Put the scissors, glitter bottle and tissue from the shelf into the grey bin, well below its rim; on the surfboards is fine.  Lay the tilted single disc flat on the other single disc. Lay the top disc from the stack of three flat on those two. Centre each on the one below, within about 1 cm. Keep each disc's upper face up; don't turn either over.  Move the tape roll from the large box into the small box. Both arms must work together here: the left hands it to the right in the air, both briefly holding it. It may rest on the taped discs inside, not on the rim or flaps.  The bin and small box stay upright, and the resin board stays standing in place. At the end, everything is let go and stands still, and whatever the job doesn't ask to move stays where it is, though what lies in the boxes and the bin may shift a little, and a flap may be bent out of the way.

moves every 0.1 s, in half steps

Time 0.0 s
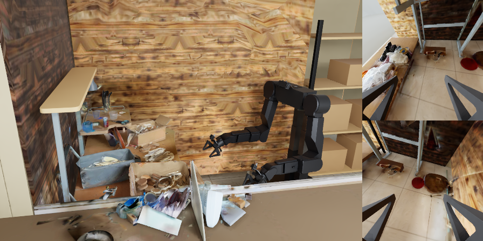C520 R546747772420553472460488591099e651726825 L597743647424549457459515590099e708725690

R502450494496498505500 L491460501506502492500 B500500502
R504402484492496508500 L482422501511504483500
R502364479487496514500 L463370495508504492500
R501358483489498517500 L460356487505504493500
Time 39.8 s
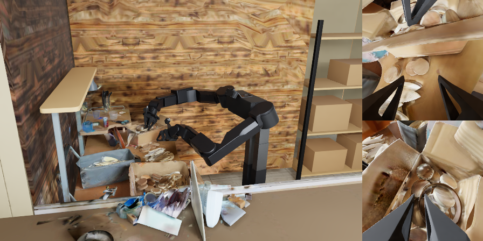C520 R445687738473574439409500541020e513642820 L469699720431560542567529569071e538673632

hold
hold
hold
hold
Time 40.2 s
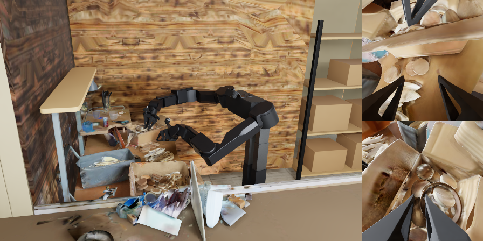C520 R445687738473574439409500541021e514641820 L469699720431560542567529569071e538673632

R502468501 L493500506499498502500
R505438504 L487500510
R503414503 L487500514
R499398502498504506540 L487502510497500501500
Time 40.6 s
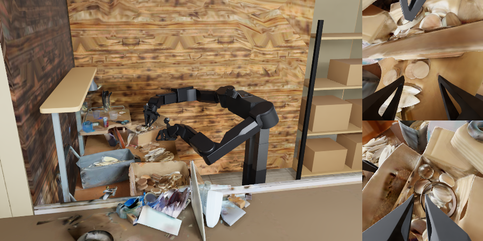C520 R446681740475577441409503542028e514640821 L467699722431559541566530569071e537673634

R499396497500510504540 L485506504
R501404492498508506526 L486504503
R503412484499514502506 L486504503
R500424485505526498500 L485506504
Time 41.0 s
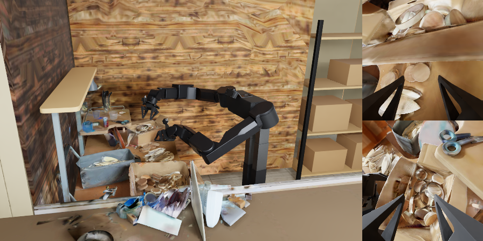C520 R445670741471579446414503552061e515637821 L465700723431559541566530569071e537673636

R504424471504526500500 L485510504
R506430459504522500500 L486512503
R505438457505522498500 L486514503
R501440461505524498500 L486516503
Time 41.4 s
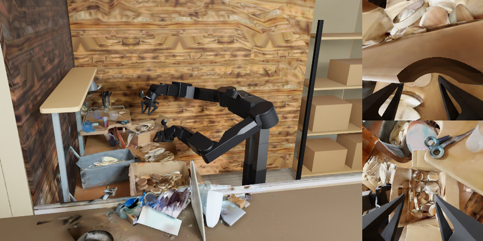C520 R443661739463585462432504574061e511634817 L462703725430559541566530569071e536673639

R502442464505524498500 L488516503
R502444464505524498500 L488516503
R503450467507520499500 L490516502
R503454468506516501500 L492516503
